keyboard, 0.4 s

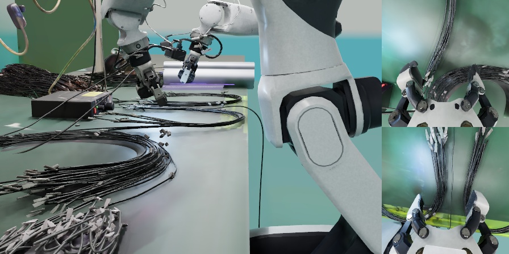R -26 195 1675, -40 92 -7, 2 8 100, 103. L -91 200 1287, 34 92 19, 37 5 -93, 103. Camera 292, 0 21 98, 100 0 0

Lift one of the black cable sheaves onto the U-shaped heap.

R> d4 f7 s10 e2 l2 x1 L> d11 f10 w16 k2 e12 j2 x1
